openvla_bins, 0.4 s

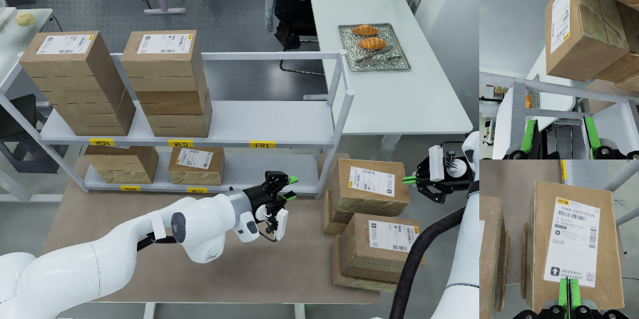R 454 58 836, -48 17 86, 11 -96 26, 0. L 146 78 873, 83 -21 52, -3 91 42, 41. Camera 1118, -6 -56 -82

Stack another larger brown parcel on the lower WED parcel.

180 155 136 120 123 132 3 186 155 139 132 133 129 128
